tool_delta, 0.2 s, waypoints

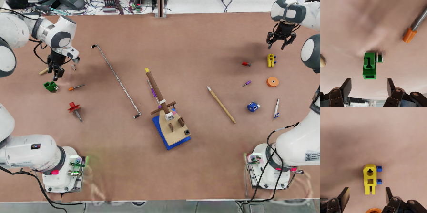R 683 947 714, 9 96 -28, 98 -14 -16, 63. L -619 948 532, -52 72 -47, 64 -4 -77, 62. Camera 1042, -1 94 34, 100 1 0

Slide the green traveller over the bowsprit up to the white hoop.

R500500500500500500499 L502495509499500501499
